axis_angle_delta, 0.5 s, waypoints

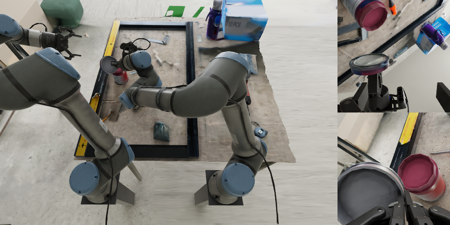R 611 264 206, 50 58 -64, 30 -81 -50, 3. L 626 423 327, 25 -87 -43, 78 -8 62, 88. Camera -129 -24 961, 50 0 -86, 1 -100 1

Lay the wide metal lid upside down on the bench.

right position: -7.3 2.2 -2.8; rotation: -0.24 0.64 -0.73 33.9; gripper: 0.0
left position: 0.0 0.5 0.1
